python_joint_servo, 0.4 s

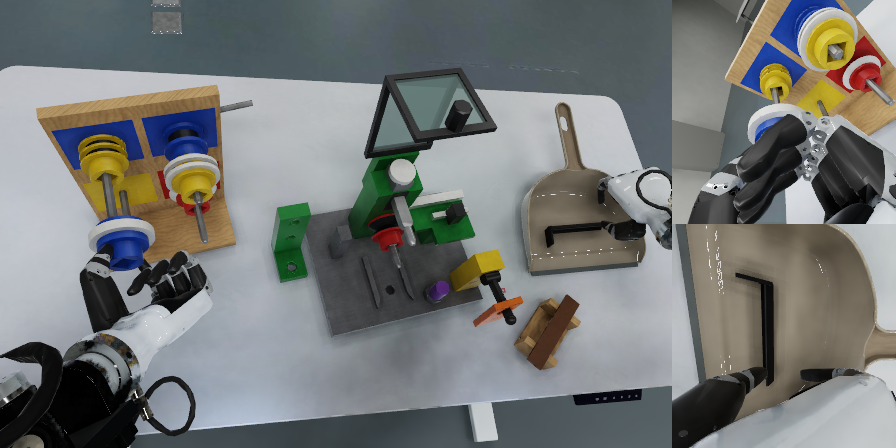R joints 41 -41 12 52 -114 -12 -14, 475 -429 67, 25 6 -97, 96 10 25, 29, tips -33 98 196, -38 152 215, -44 110 161, -64 116 153, -85 122 146. L joints -7 71 -50 -130 -131 -1 -29, 334 311 232, 78 48 -41, -3 -62 -78, 34, tips 40 104 193, 43 173 206, 46 120 151, 68 124 144, 89 128 137. Camera 146 195 762, 39 -19 -90, -7 -98 18
right.servo_j([0.720, -0.710, 0.204, 0.911, -1.982, -0.216, -0.237])
right.gripper.move(0.029)
right.move_thumb(-0.033, 0.098, 0.196)
right.move_index(-0.038, 0.152, 0.215)
right.move_middle(-0.044, 0.110, 0.161)
right.move_ring(-0.064, 0.116, 0.153)
right.move_little(-0.085, 0.122, 0.146)
left.servo_j([-0.128, 1.240, -0.874, -2.263, -2.281, -0.011, -0.510])
left.gripper.move(0.034)
left.move_thumb(0.040, 0.104, 0.193)
left.move_index(0.043, 0.173, 0.206)
left.move_middle(0.046, 0.120, 0.151)
left.move_ring(0.068, 0.124, 0.144)
left.move_little(0.089, 0.128, 0.137)

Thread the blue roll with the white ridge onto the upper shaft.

right.gripper.move(0.032)
left.servo_j([-0.145, 1.235, -0.879, -2.283, -2.292, -0.017, -0.535])
left.gripper.move(0.019)
